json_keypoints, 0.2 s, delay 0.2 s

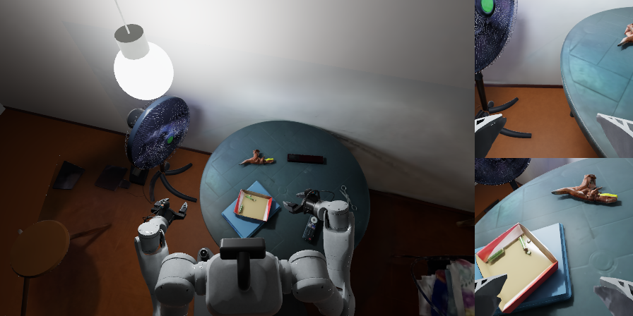R 357 -231 170, 53 57 -62, 53 -80 -28, 79. L 360 301 170, 78 -22 -59, -26 -97 1, 79. Camera -102 -4 1391, 49 1 -87, -2 -100 -3
{"right": {"points": [292.8, -299.6, 245.2, 330.8, -191.5, 184.3, 383.0, -270.7, 156.4]}, "left": {"points": [266.7, 327.4, 240.3, 347.2, 253.8, 170.0, 373.1, 349.2, 169.3]}}

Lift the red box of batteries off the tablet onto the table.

{"right": {"points": [321.7, -224.1, 265.1, 312.6, -124.3, 182.7, 389.4, -183.0, 162.3]}}
